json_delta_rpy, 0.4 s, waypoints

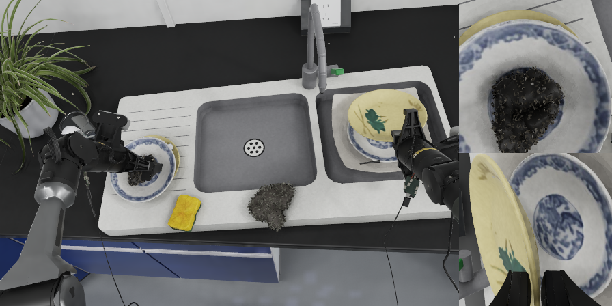R 453 -222 121, 75 11 -66, -65 -11 -75, 5. L 390 347 155, 42 -12 -90, -25 -97 1, 97. Camera 19 -8 855, 48 17 -86, 7 -98 -16

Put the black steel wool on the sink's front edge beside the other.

{"right": {"position": {"x": 2.9, "y": -4.5, "z": -4.3}, "rotation": {"roll": -0.4, "pitch": 0.5, "yaw": -0.5}, "grip": 0.00}, "left": {"position": {"x": 0.8, "y": 7.9, "z": -10.5}, "rotation": {"roll": 2.2, "pitch": 0.5, "yaw": -0.3}, "grip": 1.00}}
